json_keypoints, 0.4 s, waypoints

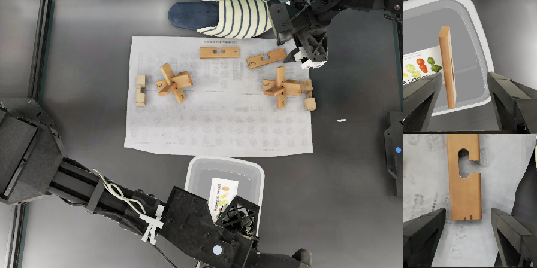R 238 -153 16, -10 36 -93, 96 29 0, 41. L -188 -13 136, 1 2 -100, -92 40 0, 41. Camera -141 14 790, 22 3 -98, 3 -100 -2
{"right": {"points": [250.3, -196.2, 127.7, 208.7, -162.0, 16.2, 267.0, -144.5, 16.4]}, "left": {"points": [-188.7, -14.8, 256.1, -216.1, -0.6, 136.2, -160.1, -24.8, 136.0]}}

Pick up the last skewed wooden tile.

{"right": {"points": [247.3, -193.9, 127.5, 205.8, -160.3, 15.8, 263.9, -141.6, 16.5]}, "left": {"points": [-188.7, -14.7, 256.2, -216.4, -0.5, 136.2, -159.8, -24.9, 136.1]}}
